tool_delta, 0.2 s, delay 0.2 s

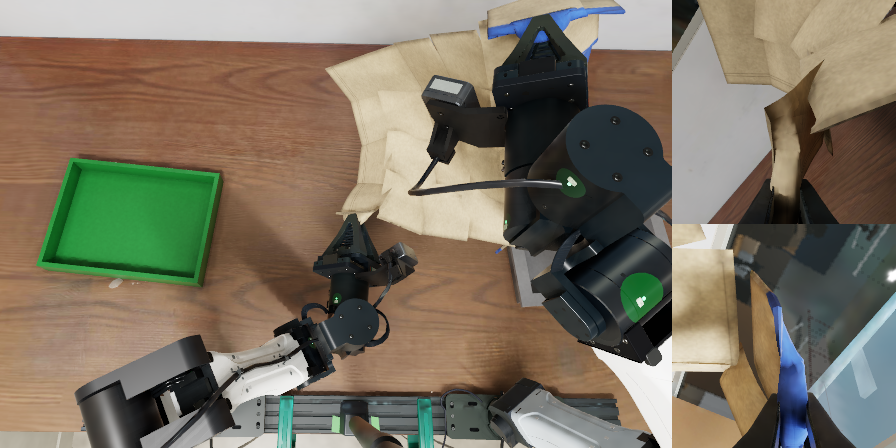R 190 344 297, 15 1 99, -46 -89 7, 11. L 42 694 239, 9 6 99, 61 78 -10, 12. Camera 885, 2 95 32, 100 -2 0

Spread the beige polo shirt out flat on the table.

R500500500500500500489 L512534514501498496488
